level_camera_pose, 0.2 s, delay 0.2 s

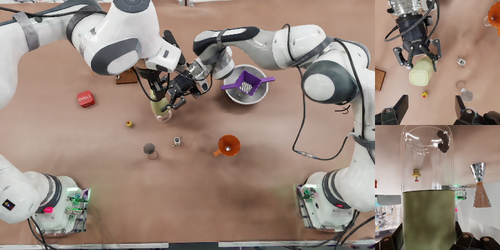R -127 916 414, -79 23 -57, 59 0 -81, 68. L -112 716 379, 0 100 0, 42 0 -91, 68. Camera 1055, -1 94 33, 100 1 0
R468729354421523443559500419068 L472679345500600500542500409068

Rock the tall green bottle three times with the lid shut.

R467730354421522443558500419028
